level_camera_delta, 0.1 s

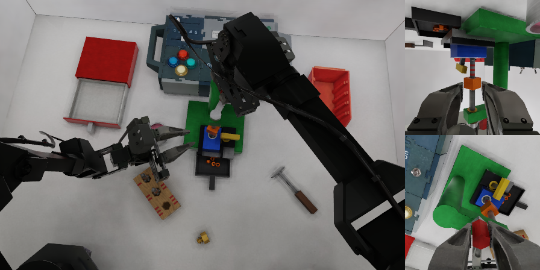R 56 553 256, -1 100 -1, 36 -1 -93, 18. L -26 668 195, 89 27 36, -37 0 93, 26. Camera 774, 1 96 29, 100 -1 0

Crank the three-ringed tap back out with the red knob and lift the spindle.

R513504473501503499482 L500500500500500500501
